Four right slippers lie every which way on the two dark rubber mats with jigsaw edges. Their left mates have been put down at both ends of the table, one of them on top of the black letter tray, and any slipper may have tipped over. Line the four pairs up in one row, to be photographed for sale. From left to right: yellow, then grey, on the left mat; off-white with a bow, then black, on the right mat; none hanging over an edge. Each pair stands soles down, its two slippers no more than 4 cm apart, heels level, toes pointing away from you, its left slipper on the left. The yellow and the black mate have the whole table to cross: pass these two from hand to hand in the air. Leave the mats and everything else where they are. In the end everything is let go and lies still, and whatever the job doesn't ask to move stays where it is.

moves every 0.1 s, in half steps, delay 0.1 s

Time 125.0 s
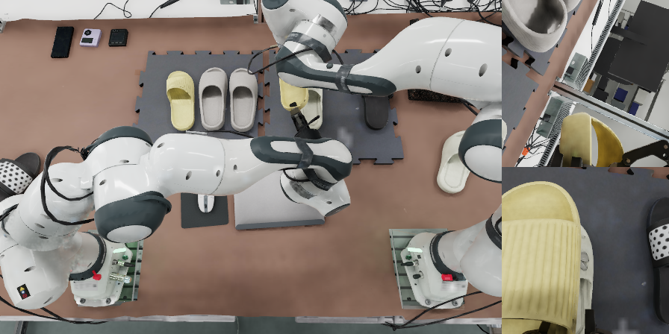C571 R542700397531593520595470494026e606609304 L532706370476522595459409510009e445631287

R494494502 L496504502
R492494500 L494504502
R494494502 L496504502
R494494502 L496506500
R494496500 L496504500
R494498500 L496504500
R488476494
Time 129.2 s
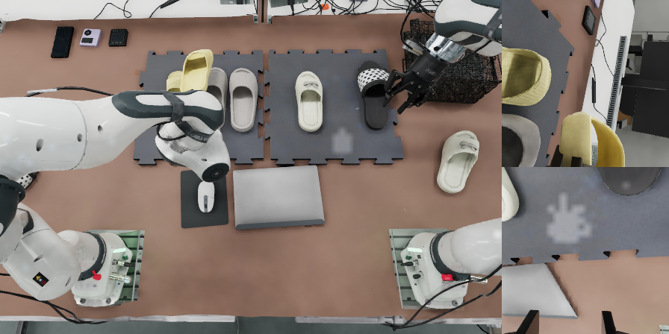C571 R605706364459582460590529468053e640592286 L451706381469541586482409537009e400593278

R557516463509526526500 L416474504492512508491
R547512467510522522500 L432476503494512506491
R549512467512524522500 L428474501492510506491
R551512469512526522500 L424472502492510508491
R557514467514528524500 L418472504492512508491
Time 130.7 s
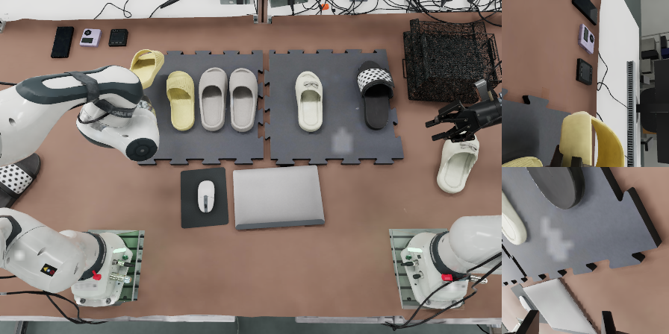C571 R637717350425566495558562447053e649590275 L406704387466549580497414551009e382589266

R553510475520534510500 L484534494498510502491
R555510475520534510500 L498548494498510502491
R540504479516528508500 L506544496498506498491
R534502483514526504500 L506542502
R526500489514524502500 L508534508
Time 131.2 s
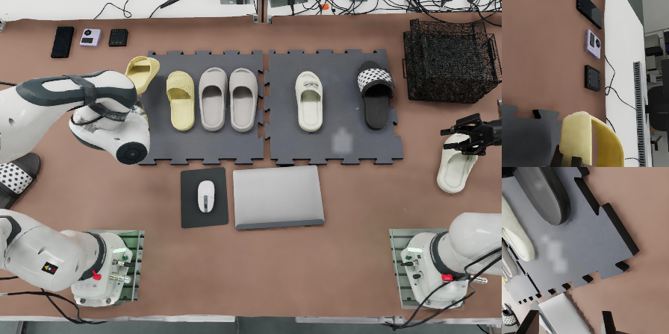C571 R648720345422561512546570444053e652590273 L401710386467550580500415553009e382589267

R524500490512522502500 L508526510
R522500490512520502500 L510520512
R520498492512520502500 L510514514
R518498494510518502500 L510512516
R516498494510518502500 L512510516
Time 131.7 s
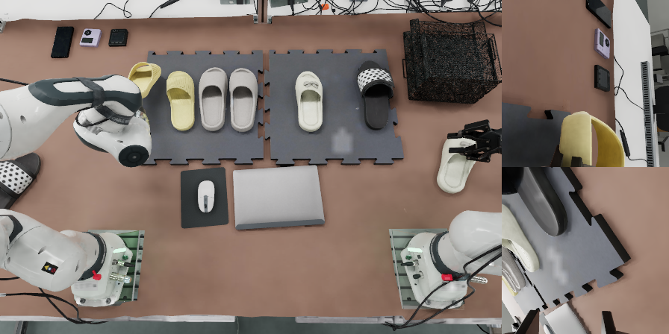C571 R653722343422559521540573444053e653590272 L400715385467551579500416554009e383589271

R514498494510516502500 L512512516
R516500494510516502500 L512512516
R512500496508514500500 L512508514
R506498498506512500500 L512504514
R502498500504510500500 L514502514504504498491
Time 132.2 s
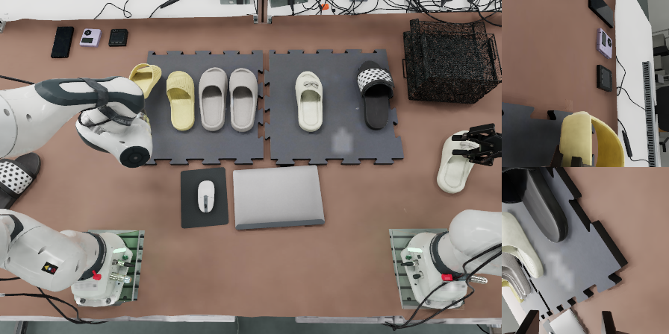C571 R656722342423558526537575445053e654590271 L400717385467551579500416554009e384590273

R500498500504510500500 L514498514504504498491
R500496500504510500500 L514498514504504498491
R500496500504510500500 L510500512
R500496500504508500500 L508502508
R500494500504506500500 L506502504
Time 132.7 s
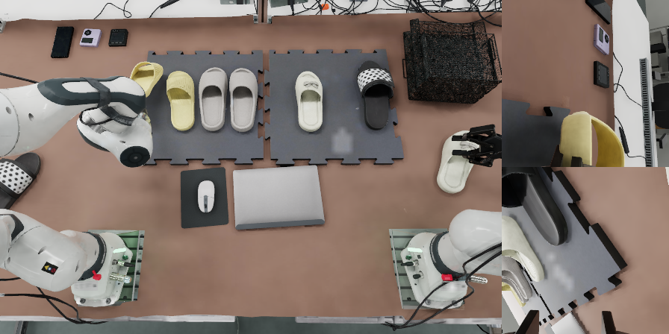C571 R656723342423557529535575444053e654590270 L401717387468550580500415553009e385590274

R500492500
R498494500
hold
hold
hold
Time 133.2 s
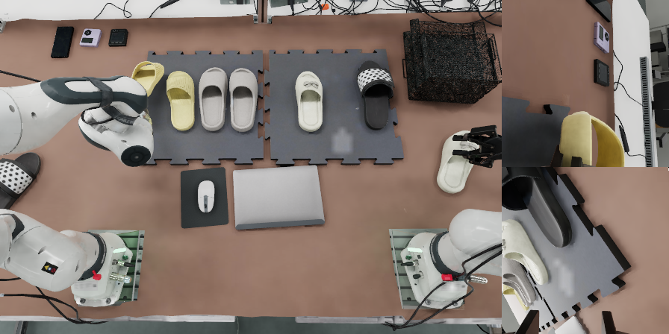C571 R656721342424557532534576445053e653589268 L402717387469550580500415553009e385590275

hold
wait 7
R524512494504508500500 L500514500
R546520487508518500500 L500528504500500498491
R569528475514526498500 L502538504
R583536466516532498500 L500548504496500498491
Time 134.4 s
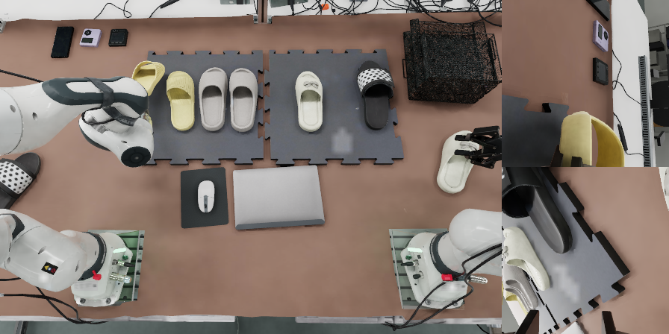C571 R659722342426557537531577445053e653589267 L402718387469550581500415552009e386590276

R567532467514526498500 L500544504
R569530467512528496500 L502538506
R571530467512528496500 L502532508
R559524473510522496500 L502526508
R565526469510526494500 L502520508
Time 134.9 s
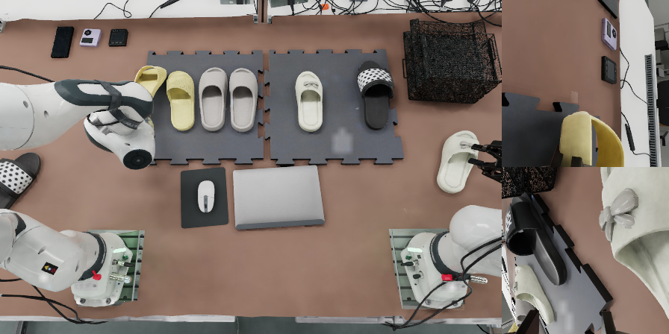C571 R673726336437554556522581446053e657590268 L402723387470551580499415553009e388591280

R571530467512530494500 L502516506
R557526473510524494500 L502512506
R534536491508520496500 L502510506500500500540
R512542514506518496500 L502510506500500500540
R498536518504510498500 L502510504500498500540
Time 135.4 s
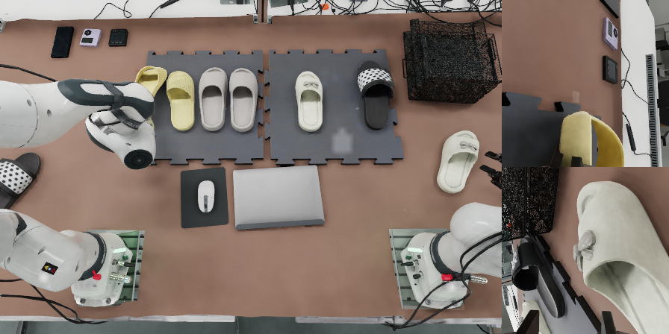C571 R684730333451551570514585448053e660591270 L402724387470551581499415553015e388592281

R492532508 L502512502498498500530
R494522502 L500510500498500500518
R498512502 L500506500498500500505
R500508502 L498512492
R500506504 L498518488
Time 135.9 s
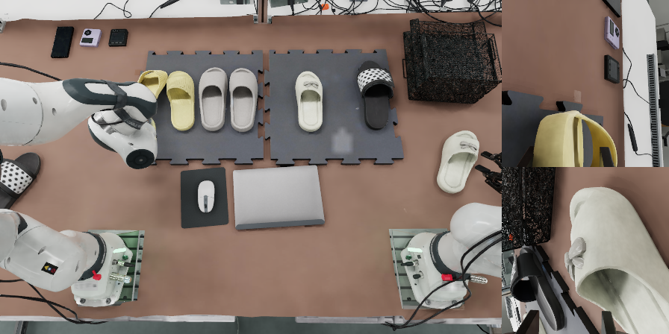C571 R683733335453551573512585449053e662592274 L402726388469551580499416554051e389593283

R500506504 L498540476
R500506502 L499560468
R502506502 L499578462
R502504500 L497590460
L497588466
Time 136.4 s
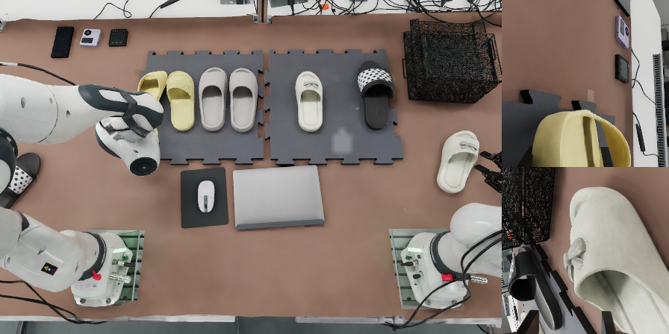C571 R683734335453551572514585449053e662592275 L403734385470551580498415553051e393595288

L495582474
L496560484
R500496502 L498540492
R500494502 L498518488
R500496502 L498504480
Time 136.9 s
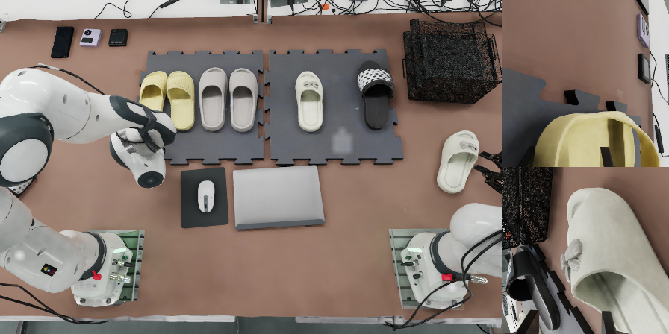C571 R683735335453551572514585449053e663593276 L402748380469552580499416554051e399601298

L499496466
L497492452
L493490438
L489488430
L491468430
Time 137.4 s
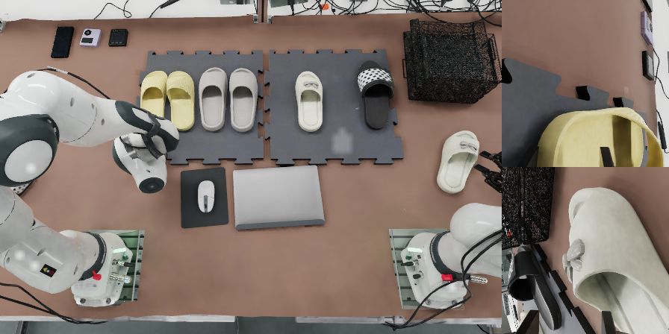C571 R683734335453551572514585449053e663593276 L404750377471551581499415553051e400601298

L493452428
L491422436498494500500
L487394452498492500500
L485396466498494502500
L475406465500482500500
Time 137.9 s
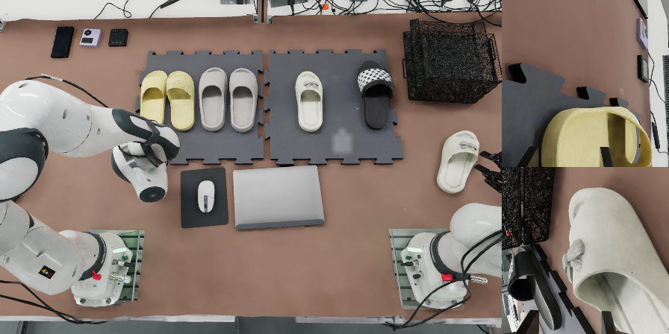C571 R683734335453551572514585449053e663593276 L405744370469550581498415552051e399598292

L463420461500470498500
L453438453502458498500
L447448453502454498500
L443456455504454500500
L447464459502460500500
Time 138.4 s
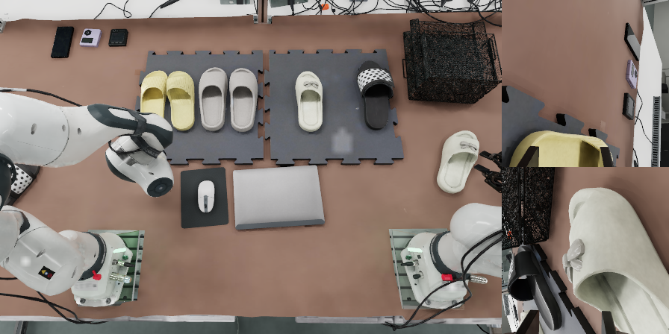C571 R683734335453551572514585449053e663593276 L400733367453549574483413547051e394593281

L453468467502464500500
L468472475500476500500
L472472479500480500500
L476476480500482500500
L474476477500480500500
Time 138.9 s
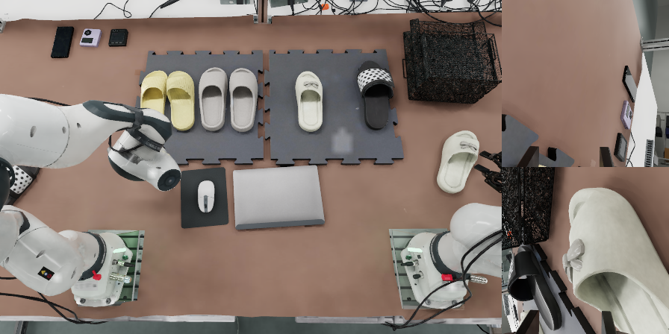C571 R683734335453551572514585449053e663593276 L393731363440547565474412540051e395593281

L476476478500480500500
L476478478500480500500
L478480478500482500500
L484482480498486500500
L490484484498492500500
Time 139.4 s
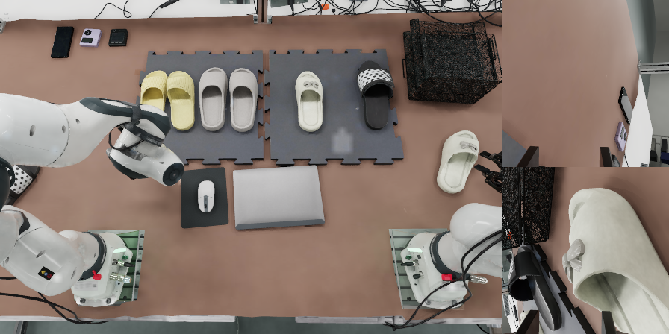C571 R683734335453551572514585449053e663593276 L390729362434546559470411536051e395593281

L492486484498494500500
L494488484
L494488484
L494488484
L496488488
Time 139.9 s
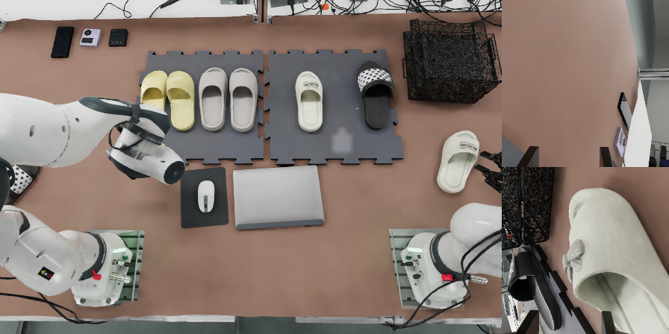C571 R683734335453551572513585449053e663593276 L389729361432546557469411535051e395593280

L496486492
L496488496
L496490496
L496494496
L496498494
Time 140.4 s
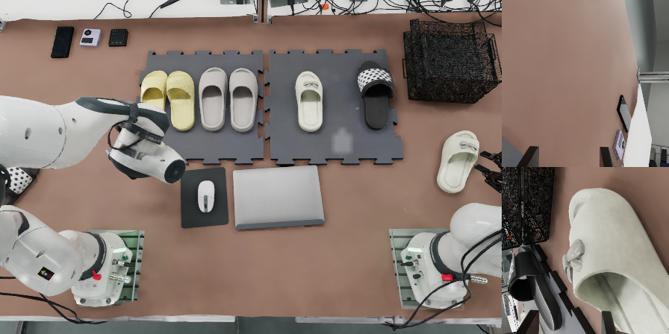C571 R683734335453551572513585449053e663593276 L389727360432546556469412535051e394592279

L496502496
L498504498
L502504500
L502504502
L502504502
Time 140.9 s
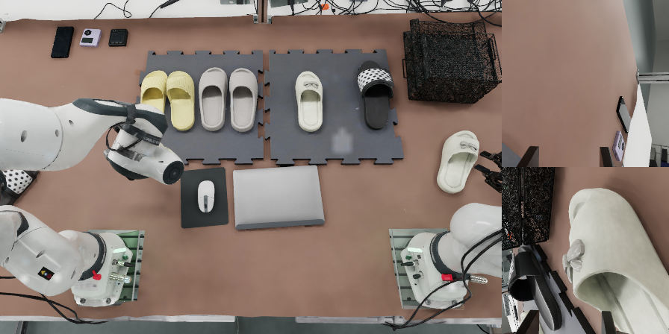C571 R683734335453551572513585449053e663593276 L388727359431546556469412535051e393592278

L502504502
L502504502
L502504502
L502504502
L502504502
R488510518 L496490500500488496500
R477522536 L490476496500474494500
R463536551 L476462492502460494500
R453552555496496498500 L464450491504452494500
R453560545494494496500 L450450487504448494500
R459564533492492496500 L440454483504446494500
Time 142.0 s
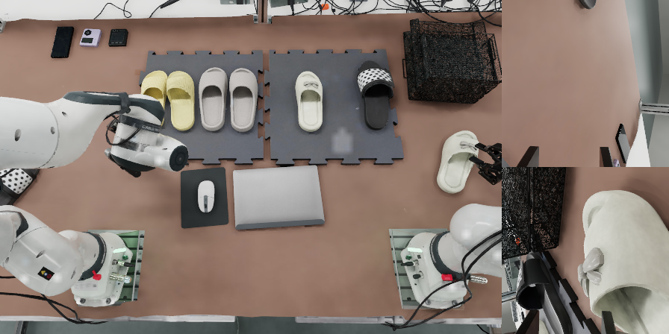C571 R680735343454548575511587451053e663593279 L386723356424549542459413528051e392591277

R488556516492494496488 L432462481504444494500
R512548506494496496488 L430466479504442494500
R520536500494496494489 L448476487502460498500
R516528498496496496500 L454480489502462498500
R510522496 L456482485502464498500
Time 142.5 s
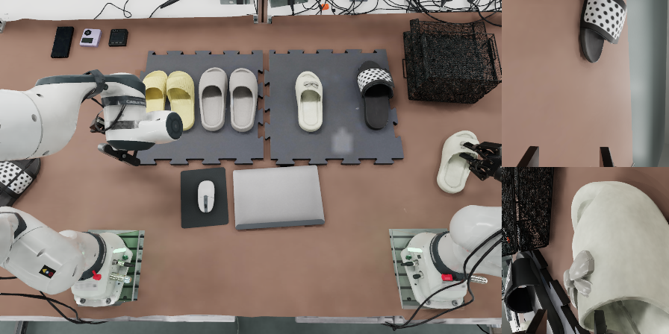C571 R677740347453550573512585449041e664596286 L376718352417552518449415511051e389591276

R506518494 L458482485502464500500
R504516492 L466486491502472500500
R502516492 L468488493502476500500
R502518492 L470490493502478502500
R502518494 L470488491502478502500
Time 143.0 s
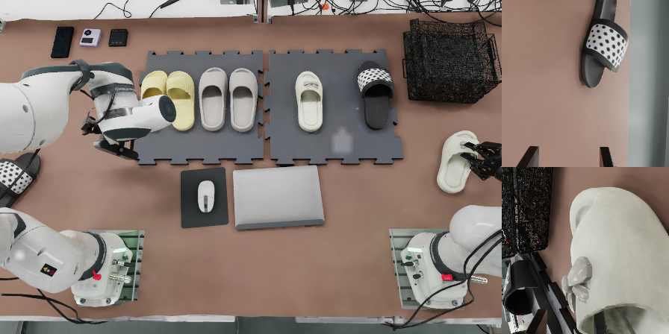C571 R678740347454550573512585449041e664596287 L371717350416554504446416502051e388591277

R502518494 L470488491502476502500
R502518494 L472490493502476502500
R500516494 L472490493502476502500
R500512494 L474492495502480502500
R498508496 L480494498502486502500
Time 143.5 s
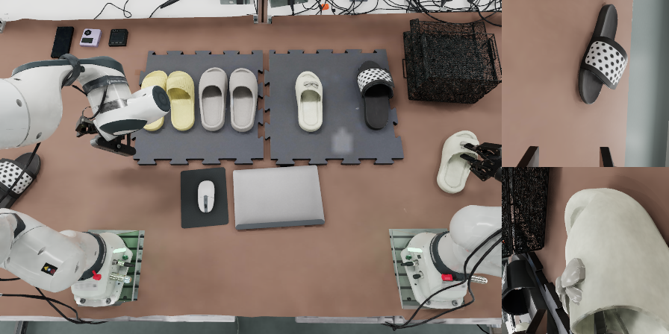C571 R679742346453551572513585448041e665597288 L368715348417555496445416497051e388591277

L484496500502490504500
L488496500502492504500
R498496502 L490496500502492504500
R498496502 L490496500502492504500
R498496500 L490498502502492504500
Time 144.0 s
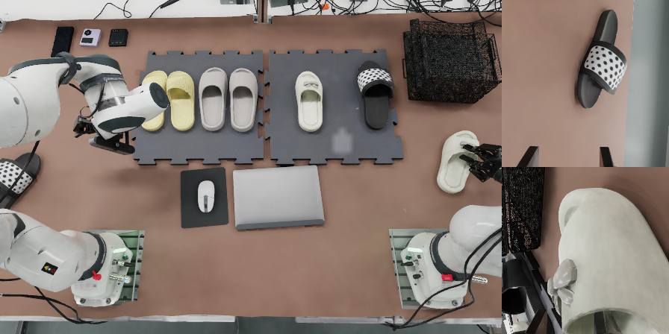C571 R679743346453551572514585448041e666597290 L367715348417555493445416495051e387591277

R498496500 L494500502502494502500
R498496500 L498502502
R498496500 L500506502
R498496500 L502506502
R498496500 L502506502
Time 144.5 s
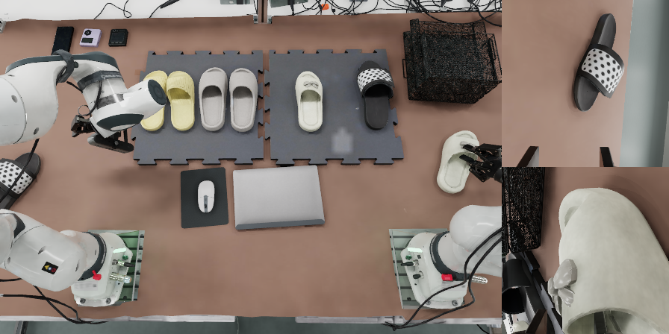C571 R679743346453551572514585448041e666597290 L366714348417555491446416492051e387591277

R498496500 L502504502
R498496502
R498496502
R498496502
R500496500
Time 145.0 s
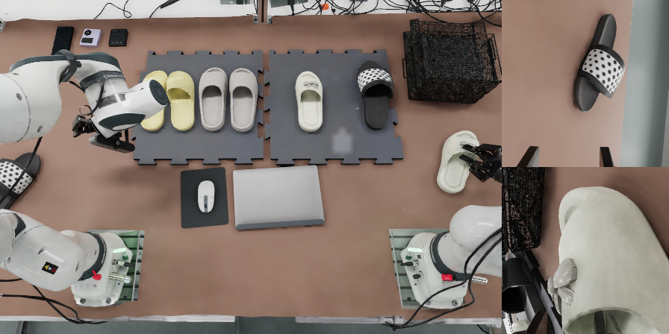C571 R678743346452552571514584448041e666597290 L366715348416554491446416493051e388591279

R500496500500502500460 L482494490502484498500
R500496500500502500460 L464492479502468498500
R500496500500502500460 L446492475502454496500
R500496500500502500478 L438492475502448494500
R500508492496502498490 L434496477504446492500
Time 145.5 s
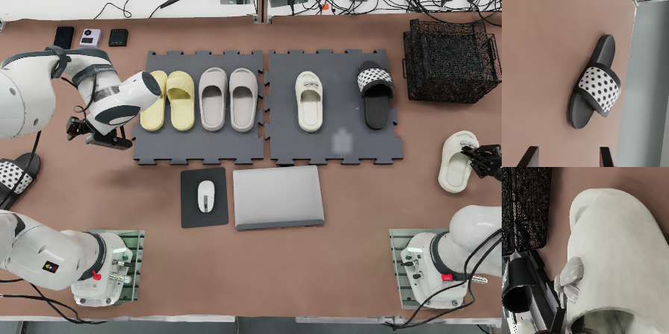C571 R679741347452550572514586450009e665597289 L362714345419555479448416484051e387591280

R498512490496502500492 L438498477504444494500
R498512492496500500493 L440500475504444494500
R498510492496500500493 L442500475504446494500
R498500494 L442502475504446494500
R498490494 L442502475502446496500
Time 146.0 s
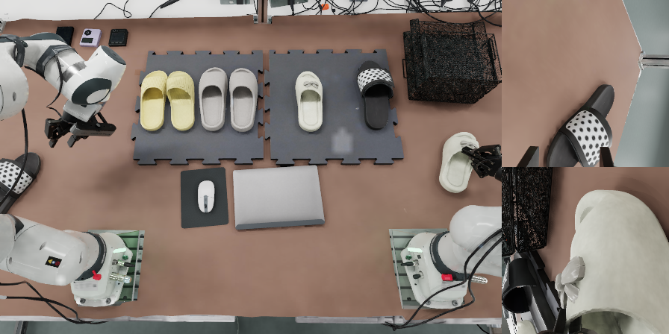C571 R678741347453550572514585450006e665597288 L350713339435559453453419463051e383592283

R498466496 L444502477502448496500
R500444498 L452502481502454496500
R500430502 L460502485502462498500
R500432510 L474502491502474498500
R498430516508502500495 L480502494502480500500
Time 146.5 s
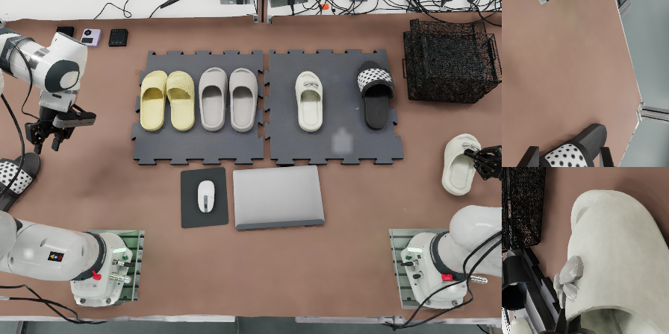C571 R679739344453554570515583446005e662594283 L340713334454562436464421450051e379593287

R496436516508502502495 L484502494502482500500
R496440514508500502495 L484502494500484500500
R496444514508500502495 L482500494500484498500
R498448514506500502495 L482500496500486498500
R500450514506500502495 L482502496502486498500
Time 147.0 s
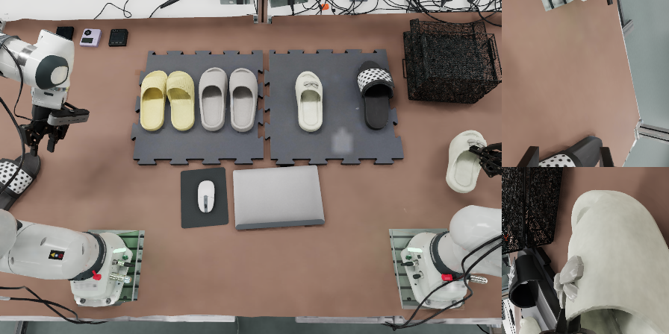C571 R678732344454554570515583446005e658591273 L338713333461562432469422446051e378593288

R500452514506500502495 L482502496502488498500
R500450514508500502495 L484502496500488498500
R500456514508500502495 L488500496500490500500
R502462514508500502495 L490500498500494500500
R502468512506500502495 L494500500
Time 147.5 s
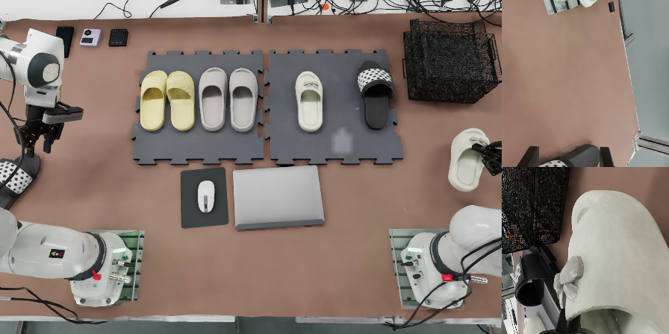C571 R678729344454554571514583446004e656590268 L336713332466563430473422444051e377594289

R502472512506498502495 L496500502
R502472512506498502495 L496500500
R502472512506498502495 L496500500
R504474512506500502495 L496500500
R504478510506500502495
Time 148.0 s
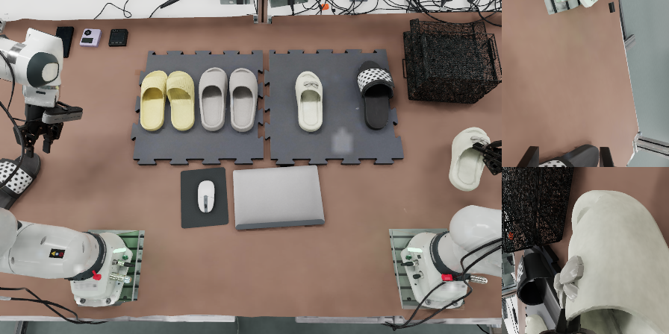C571 R678727345454553571515583447004e655590266 L335713332466563430473422443051e377594289

R502484508
R502492504
hold
R502504498
R502504498
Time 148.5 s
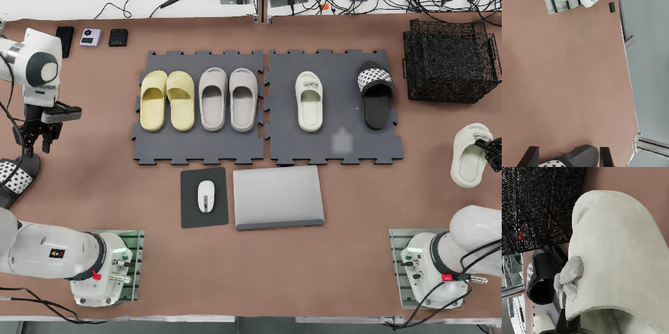C571 R678724346453551572514585449004e654589264 L335713332467563430473422443051e377594289

R502504498
R502506500
R502506500
R500506500
R502506500
R502506500
R502506500
R500476500 L496490498500490498500
R500446500 L492478496502482498500
R500426502 L488472496502478496500
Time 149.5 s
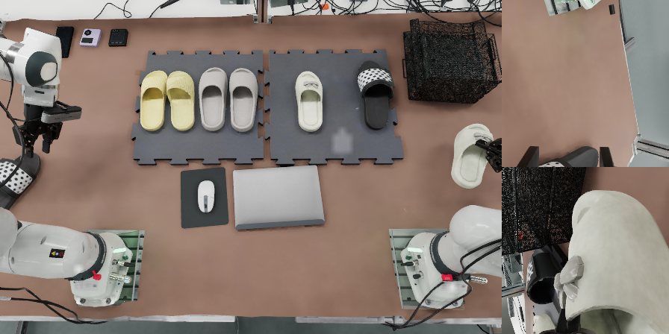C571 R678724346453552571514584448004e653589263 L335712332469563429474422443051e376594289

R502398508 L476472492502472496500
R504382510506504496496 L468476487502470496500
R504376508506504494496 L462482483502468496500
R500404506506504494496 L470488487502476496500
R497422528506502492496 L470494487502476496500
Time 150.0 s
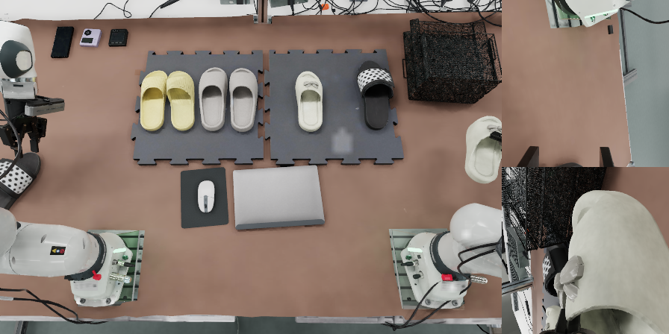C571 R681709347451552570514584447004e646589250 L330708330483565426484424437051e374594289

R493438550504500490496 L470498487502476496500
R493446568502496488496 L466500485500472496500
R497460562500498488496 L472500487500478496500
R492462576502498490496 L468502487500476496500
R486466586504500490496 L468504487500476496500
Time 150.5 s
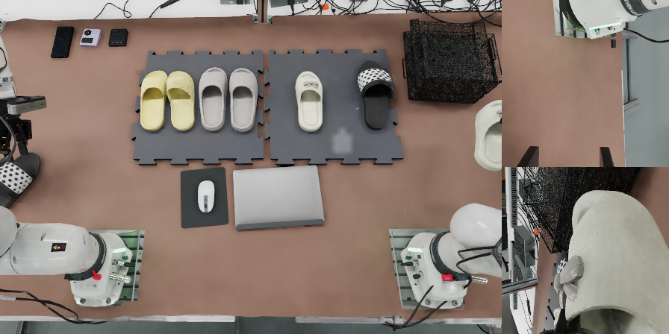C571 R680699354452554569520584449004e642590245 L325707327498566425493425434051e370595290

R480470600506498490496 L464504485500472496500
R482480584504500492496 L468504489500478496500
R478486586502500492496 L466506487500476496500
R474492589502500492496 L466506487502476494500
R468490599504498492496 L464506485502472494500
